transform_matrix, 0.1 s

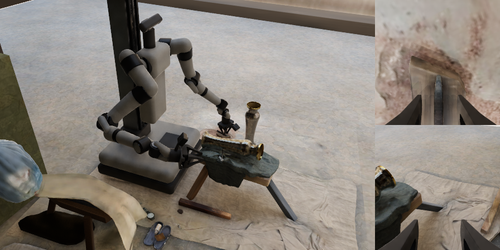R 442 -369 474, 87 47 -16, 47 -88 -4, 34. L 339 433 35, 3 -1 -100, -42 -91 -1, 29. Base. Camera 798 -1384 1372, -31 76 -56, 93 38 0
right matrix: 0.165 0.470 0.867 0.442 0.041 -0.882 0.470 -0.369 0.985 -0.042 -0.165 0.474; gripper: 0.034
left matrix: 0.909 -0.416 0.027 0.339 -0.416 -0.909 -0.005 0.433 0.027 -0.007 -1.000 0.035; gripper: 0.029
base: 0.000 0.000 0.000

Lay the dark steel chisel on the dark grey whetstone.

right matrix: 0.165 0.470 0.867 0.442 0.041 -0.882 0.470 -0.369 0.985 -0.043 -0.165 0.474; gripper: 0.036
left matrix: 0.887 -0.444 0.129 0.343 -0.451 -0.892 0.028 0.433 0.103 -0.083 -0.991 0.043; gripper: 0.030
base: 0.000 0.000 -0.002
